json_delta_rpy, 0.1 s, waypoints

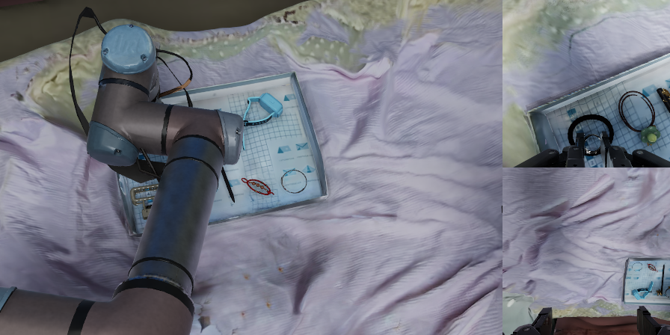R 375 -333 456, 48 2 -88, 0 100 2, 88. L 755 159 92, 8 4 -100, -38 -92 -7, 20. Camera 126 94 1396, 36 -8 -93, -21 -98 0

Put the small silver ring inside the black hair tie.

{"left": {"position": {"x": 0.1, "y": 0.0, "z": -12.7}, "rotation": {"roll": 0.1, "pitch": 0.1, "yaw": 4.3}, "grip": 0.00}}
